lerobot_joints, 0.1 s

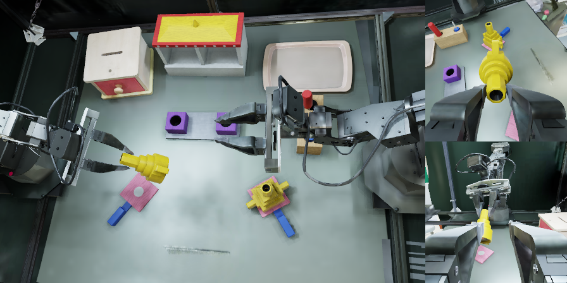R joints 1 -25 62 3 -38 -2, -6 -79 262, -1 100 0, 100 1 -2, 28. L joints -8 -31 52 2 15 10, -43 126 193, -11 -80 -59, -95 25 -17, 24. Camera -241 -192 854, 33 20 -92, 7 -98 -18
{"right_j1.pos": 0.8, "right_j2.pos": -24.9, "right_j3.pos": 61.5, "right_j4.pos": 2.7, "right_j5.pos": -38.0, "right_j6.pos": -1.8, "right_grip.pos": 44, "left_j1.pos": -8.2, "left_j2.pos": -31.4, "left_j3.pos": 52.4, "left_j4.pos": 1.9, "left_j5.pos": 14.9, "left_j6.pos": 9.9, "left_grip.pos": 38}

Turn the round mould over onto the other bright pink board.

{"right_j1.pos": 0.8, "right_j2.pos": -24.9, "right_j3.pos": 61.5, "right_j4.pos": 2.7, "right_j5.pos": -38.0, "right_j6.pos": -1.8, "right_grip.pos": 45, "left_j1.pos": -11.0, "left_j2.pos": -27.2, "left_j3.pos": 44.0, "left_j4.pos": 1.1, "left_j5.pos": 35.4, "left_j6.pos": 13.9, "left_grip.pos": 18}
